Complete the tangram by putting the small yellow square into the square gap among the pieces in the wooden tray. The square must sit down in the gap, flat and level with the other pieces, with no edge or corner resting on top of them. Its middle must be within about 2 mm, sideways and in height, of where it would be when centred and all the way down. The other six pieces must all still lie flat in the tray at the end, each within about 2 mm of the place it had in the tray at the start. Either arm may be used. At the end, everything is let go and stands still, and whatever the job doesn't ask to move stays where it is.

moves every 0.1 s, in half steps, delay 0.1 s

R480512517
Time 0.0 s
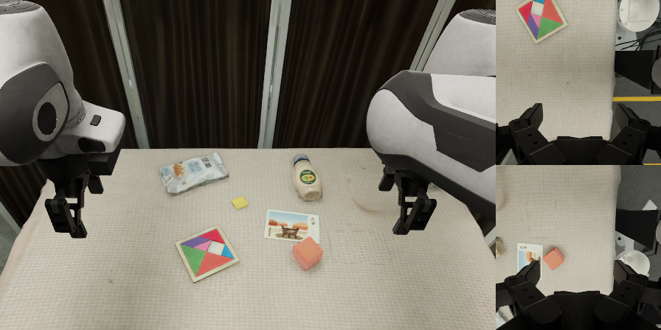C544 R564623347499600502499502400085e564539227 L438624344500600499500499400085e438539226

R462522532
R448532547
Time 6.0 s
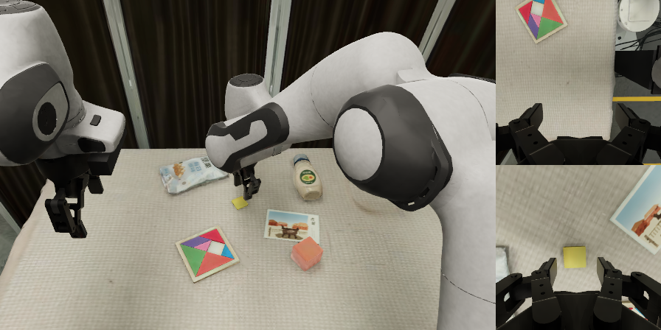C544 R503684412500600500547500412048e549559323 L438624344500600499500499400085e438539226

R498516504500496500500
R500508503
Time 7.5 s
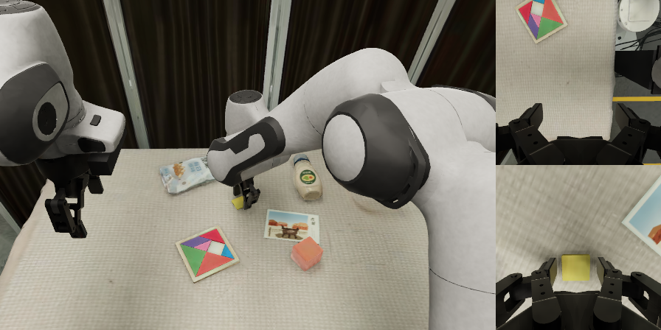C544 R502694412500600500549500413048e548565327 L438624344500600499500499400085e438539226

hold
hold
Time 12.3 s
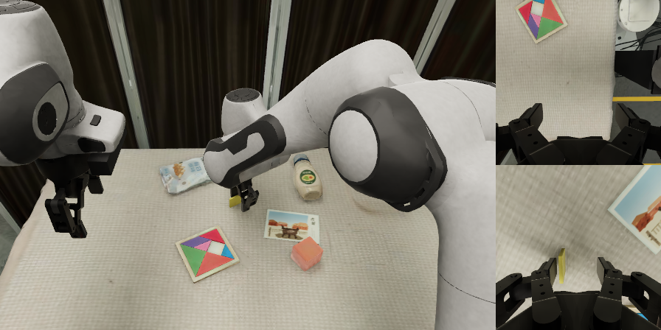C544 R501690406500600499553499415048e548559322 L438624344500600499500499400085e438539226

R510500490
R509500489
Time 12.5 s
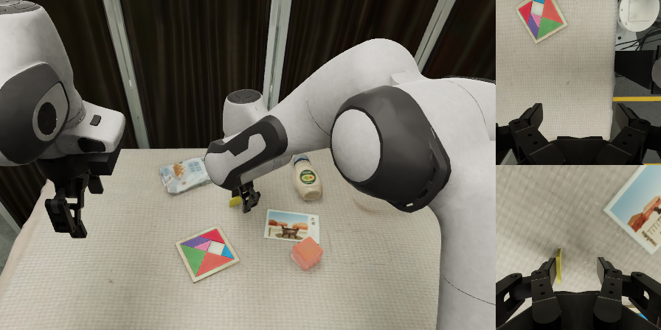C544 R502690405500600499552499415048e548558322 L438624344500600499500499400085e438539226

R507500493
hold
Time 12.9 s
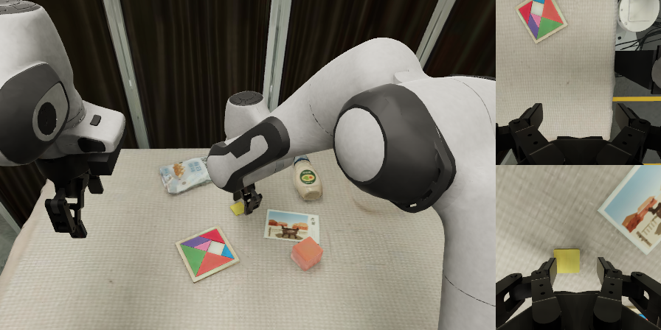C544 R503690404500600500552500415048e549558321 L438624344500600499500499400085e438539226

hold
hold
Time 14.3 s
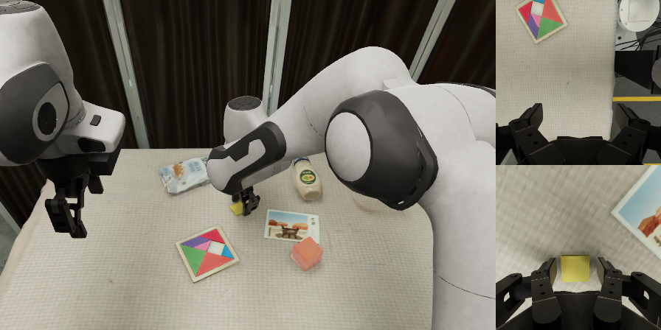C544 R502695407500600500552500415048e548562325 L438624344500600499500499400085e438539226

hold
hold
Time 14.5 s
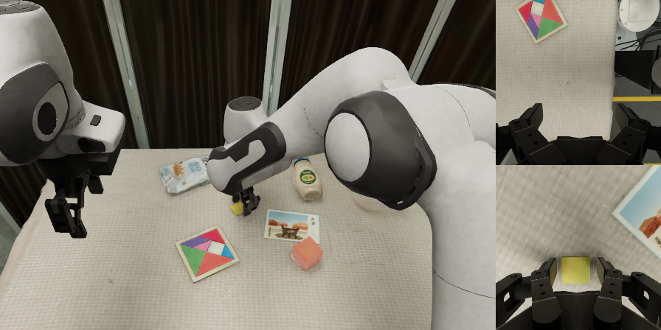C544 R502695408500600500552500415048e548562325 L438624344500600499500499400085e438539226

hold
hold
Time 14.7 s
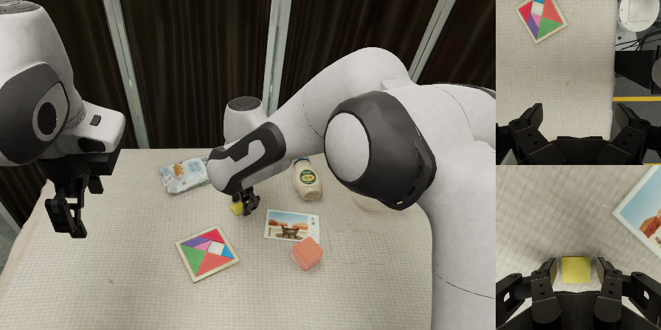C544 R502695408500600500552500415048e548562325 L438624344500600499500499400085e438539226

hold
hold
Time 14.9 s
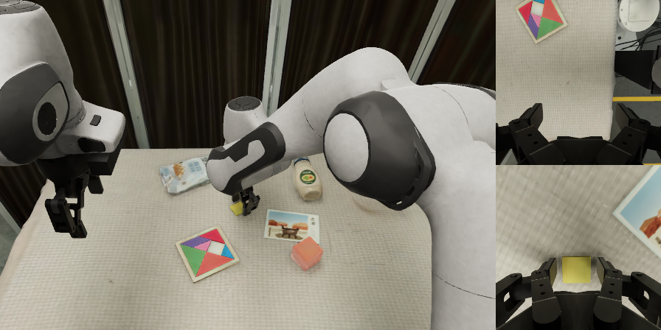C544 R502695408500600500552500415048e548562325 L438624344500600499500499400085e438539226

hold
R497498500500500500460
R497498500500500500460
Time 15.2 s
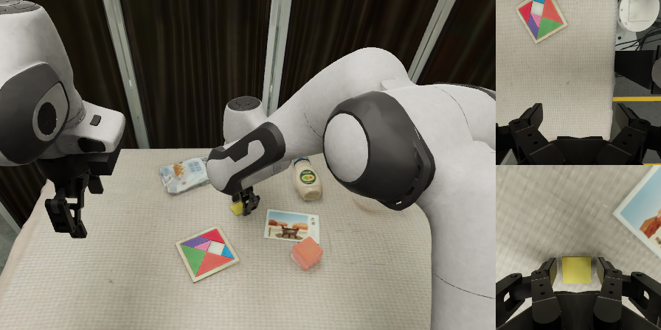C544 R502695408500600500552500415045e548562325 L438624344500600499500499400085e438539226

R497500500498500501460
R499500498498500501464
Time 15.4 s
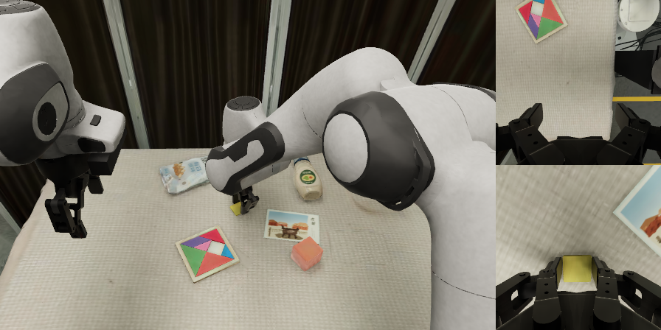C544 R501695408500600500552500415032e547562325 L438624344500600499500499400085e438539226

R500502500500500500468
R500502500500500500468
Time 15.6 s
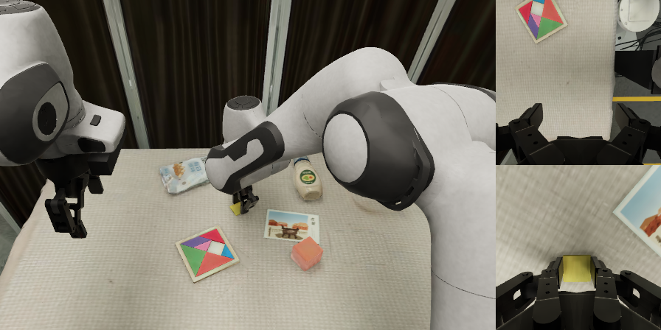C544 R501695408500600500552499415032e547562325 L438624344500600499500499400085e438539226

R500500500500500500468
hold
R500500500500500500514
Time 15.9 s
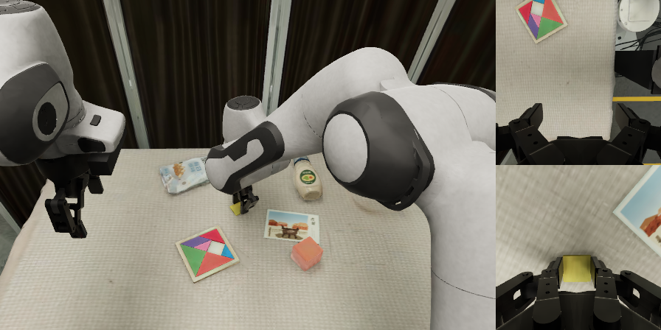C544 R501695408500600500552499415032e547562325 L438624344500600499500499400085e438539226

R500500500500500500506
R500502500500500500506
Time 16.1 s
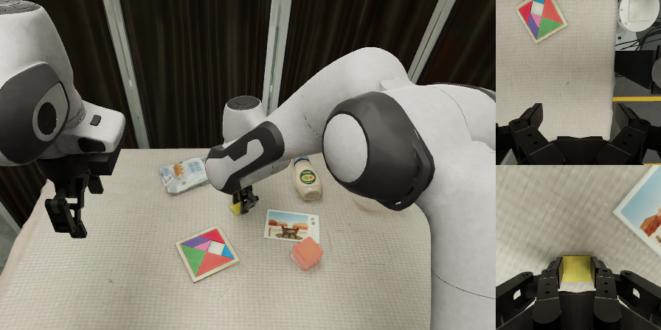C544 R501695408500600499552499415035e547562325 L438624344500600499500499400085e438539226

hold
R500500500500500500462
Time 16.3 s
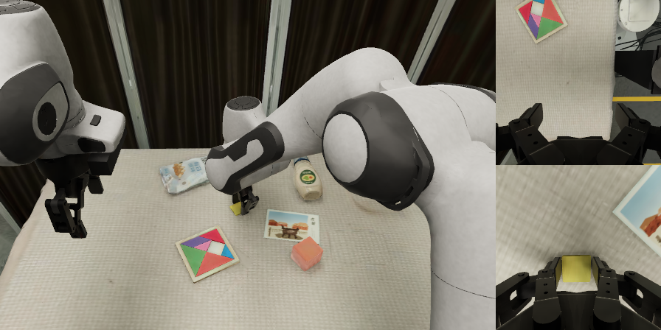C544 R501695407500600499552499415038e547562325 L438624344500600499500499400085e438539226

R500498500500500500462
R500500500500500500466
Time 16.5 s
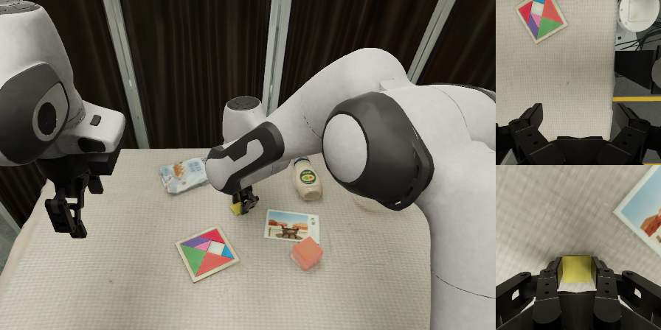C544 R501695408500600499552499415033e547563325 L438624344500600499500499400085e438539226

R500500500500500500468
R500500500500500500468
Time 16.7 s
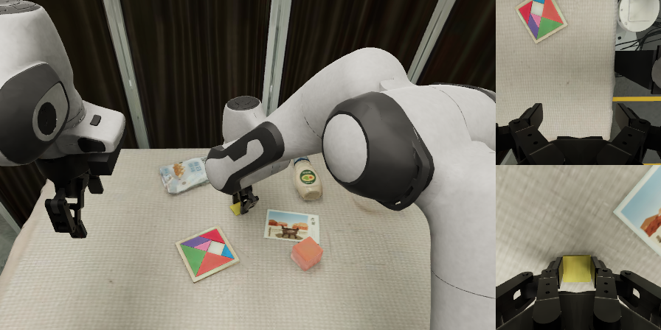C544 R501695408500600500552499415032e547562325 L438624344500600499500499400085e438539226

R500500500500500500468
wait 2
R499486496
R497470492500498500490
R492454479504484499490
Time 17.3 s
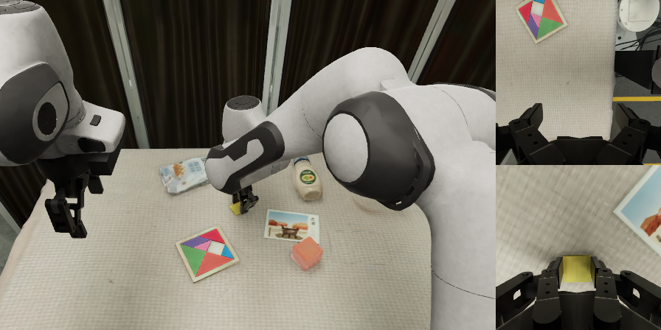C544 R501693407500600500553500415032e548561324 L438624344500600499500499400085e438539226

R486450466507470500490
R484462453510466500490
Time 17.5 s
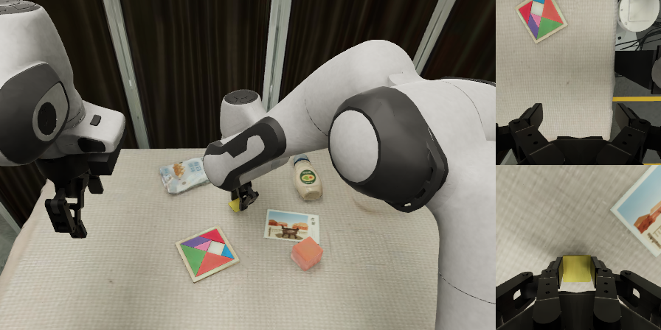C544 R499687404501600502562502422032e548557320 L438624344500600499500499400085e438539226

R482472451508466501490
R481482450508466501490
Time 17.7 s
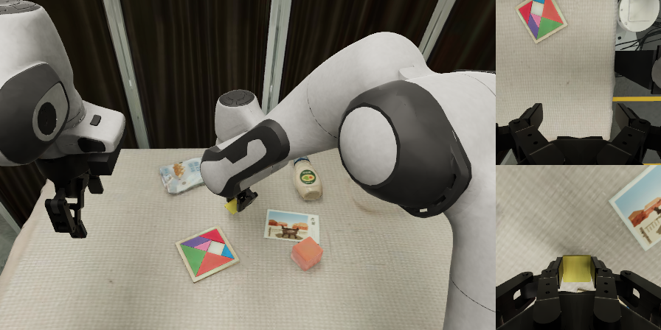C544 R497684399500600506572504430032e549553316 L438624344500600499500499400085e438539226

R479484446510466500490
R478490445511466502490
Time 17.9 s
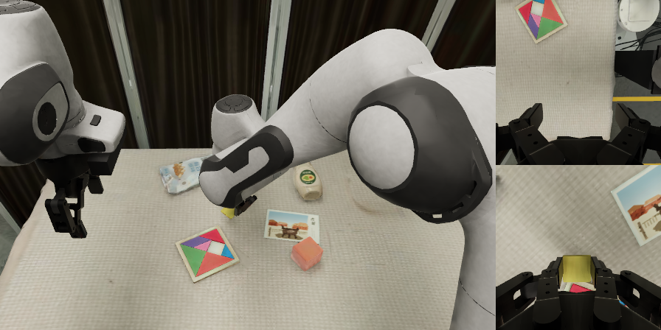C544 R494682394499600509580506440032e549550313 L438624344500600499500499400085e438539226

R479496443510468500490
R481504450508468501490
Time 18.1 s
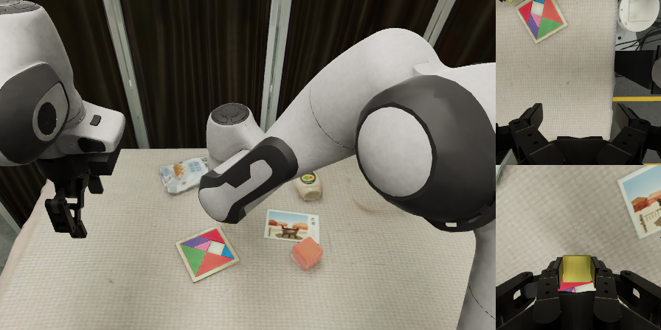C544 R492682388497599512587509451032e549547310 L438624344500600499500499400085e438539226

R481506457508472501490
R487506468506480501490
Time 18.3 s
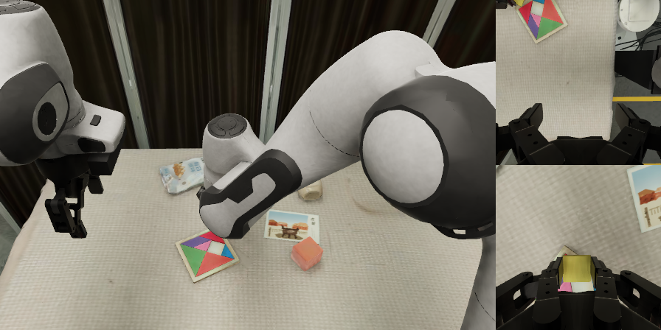C544 R490683384496599514591510459032e549546308 L438624344500600499500499400085e438539226

R492510479504488499490
R495514486503494500490
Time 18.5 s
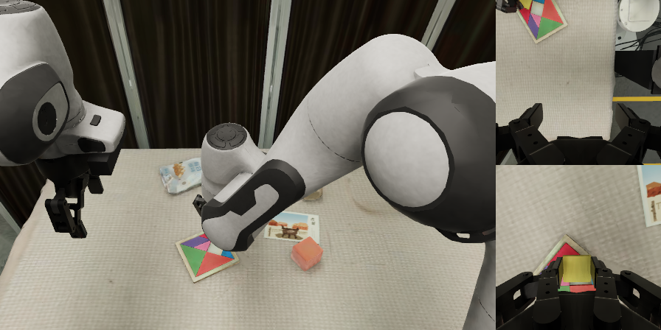C544 R489684381495599515594510466032e548546307 L438624344500600499500499400085e438539226

R496518488503496500490
R497518490
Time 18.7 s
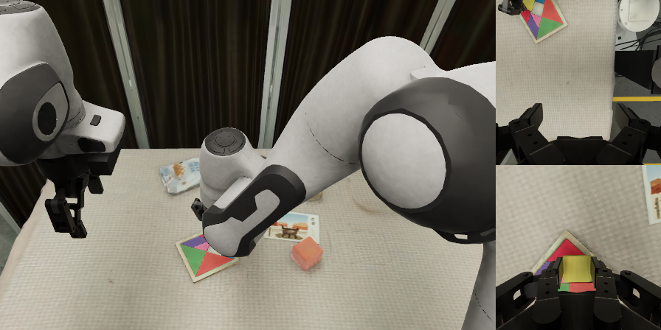C544 R488686379494599516594511468032e548546308 L438624344500600499500499400085e438539226

R495512493502496499490
R495508493
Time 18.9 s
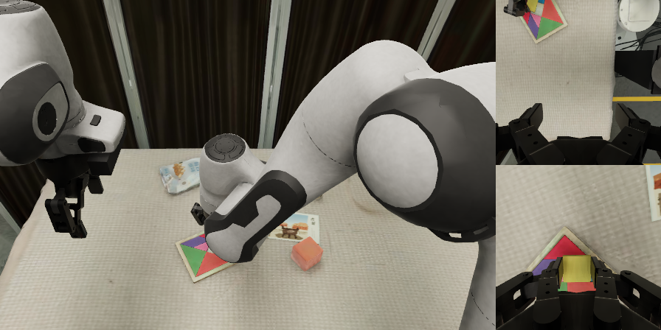C544 R488687378494599516594511469032e547547308 L438624344500600499500499400085e438539226

R497510492501496502490
R497512492
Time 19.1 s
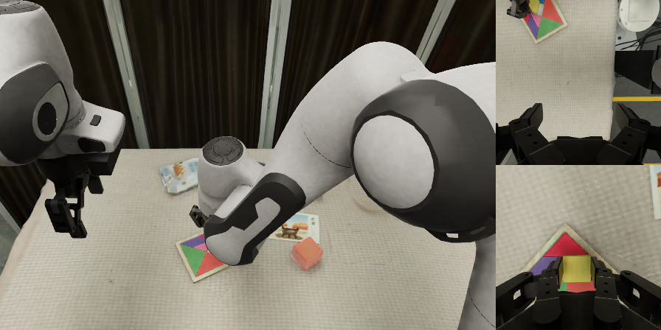C544 R487687378494598516595511470032e547547308 L438624344500600499500499400085e438539226

R498510494
R499504498
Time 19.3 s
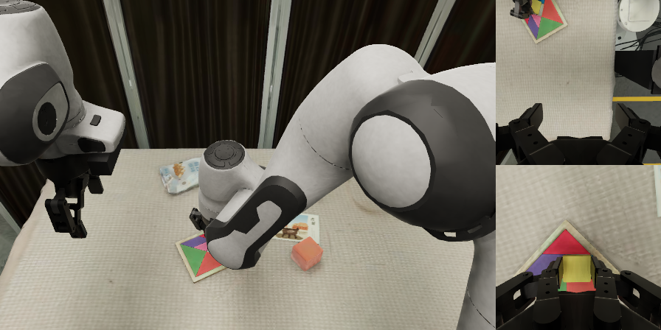C544 R487689377493598516595511471032e546547309 L438624344500600499500499400085e438539226

hold
hold
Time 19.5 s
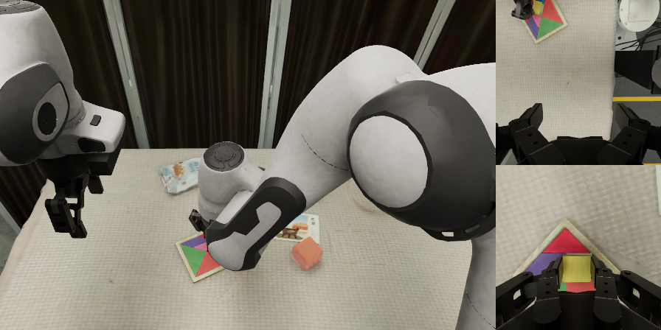C544 R487689377493598516595512471032e546548309 L438624344500600499500499400085e438539226

hold
hold
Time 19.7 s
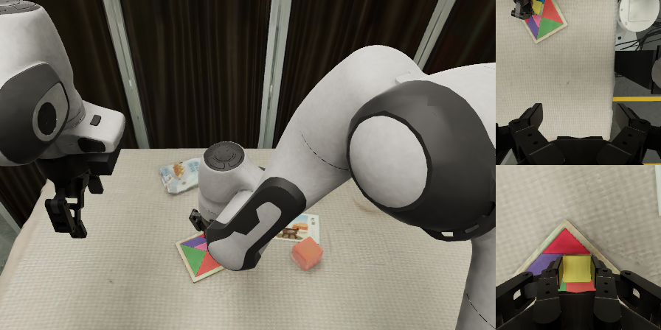C544 R487689377493598516595512471032e546548309 L438624344500600499500499400085e438539226

hold
hold
